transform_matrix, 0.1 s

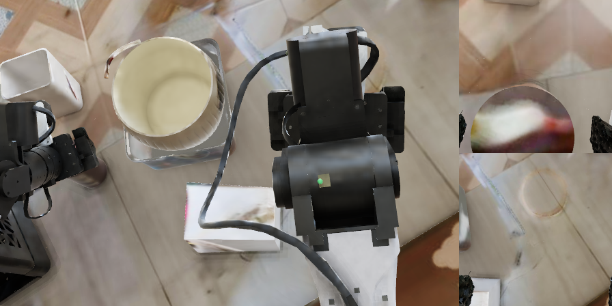R 372 -193 298, 56 -1 -83, 0 -100 1, 93. L 369 264 106, 41 16 -90, 37 -93 0, 93. Camera 146 -198 861, 28 21 -93, 6 -98 -20
right matrix: 0.828 0.001 0.561 0.372 0.005 -1.000 -0.006 -0.193 0.561 0.008 -0.828 0.298; gripper: 0.093
left matrix: 0.835 0.368 0.409 0.369 0.332 -0.930 0.160 0.264 0.439 0.002 -0.898 0.106; gripper: 0.093

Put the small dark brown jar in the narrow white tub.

right matrix: 0.828 -0.003 0.560 0.374 0.002 -1.000 -0.008 -0.193 0.560 0.008 -0.828 0.297; gripper: 0.094
left gripper: 0.094
